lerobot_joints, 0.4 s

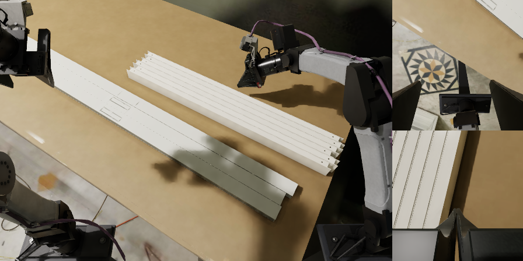R joints 18 137 108 -20 -45 -29, 503 -95 57, 21 82 -53, 93 -33 -15, 0. L joints 11 86 111 -88 4 9, 273 424 306, 45 1 -89, 2 -100 0, 87. Camera -165 60 747, 57 0 -82, 0 -100 0
{"right_j1.pos": 18.5, "right_j2.pos": 137.4, "right_j3.pos": 108.5, "right_j4.pos": -20.5, "right_j5.pos": -45.5, "right_j6.pos": -29.4, "right_grip.pos": 0, "left_j1.pos": 10.8, "left_j2.pos": 86.2, "left_j3.pos": 110.6, "left_j4.pos": -88.3, "left_j5.pos": 4.4, "left_j6.pos": 8.6, "left_grip.pos": 100}

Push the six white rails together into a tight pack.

{"right_j1.pos": 20.8, "right_j2.pos": 135.0, "right_j3.pos": 97.0, "right_j4.pos": -11.2, "right_j5.pos": -43.9, "right_j6.pos": -26.6, "right_grip.pos": 0, "left_j1.pos": 10.8, "left_j2.pos": 86.2, "left_j3.pos": 110.6, "left_j4.pos": -88.3, "left_j5.pos": 4.4, "left_j6.pos": 8.6, "left_grip.pos": 100}
